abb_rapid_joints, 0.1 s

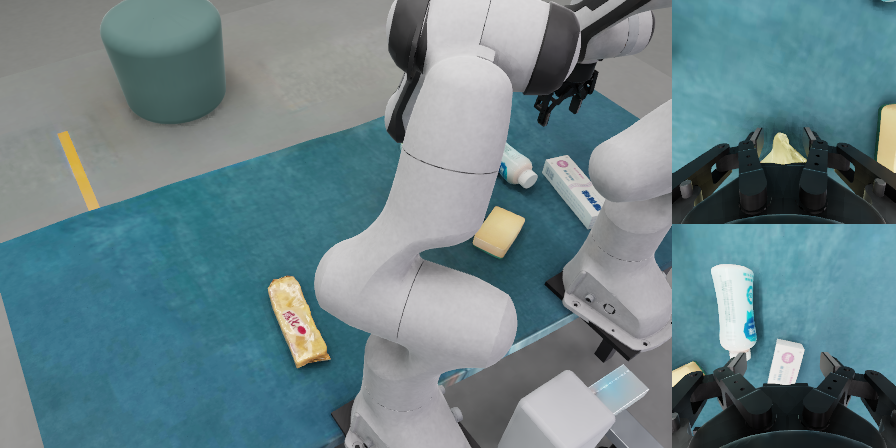R joints -12 -20 -18 -163 -10 143 -63, 312 -417 151, -1 0 -100, -6 -100 0, 85. L joints -57 25 8 -129 -8 152 -14, 360 -144 28, -2 2 -100, -96 -29 1, 45. Camera -314 567 955, 57 -37 -74, -54 -84 0
T_ROB_R: MoveAbsJ [-12.1,-20.1,-17.8,-162.8,-9.9,142.8,-62.7], vmax, fine, tool0;
T_ROB_R: g_MoveTo 84.7;
T_ROB_L: MoveAbsJ [-56.6,24.7,8.5,-128.9,-7.7,151.9,-13.9], vmax, fine, tool0;
T_ROB_L: g_MoveTo 45.4;

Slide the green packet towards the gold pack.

T_ROB_R: g_MoveTo 85.0;
T_ROB_L: MoveAbsJ [-55.8,19.3,9.6,-138.1,-6.7,156.8,-12.6], vmax, fine, tool0;
T_ROB_L: g_MoveTo 46.1;
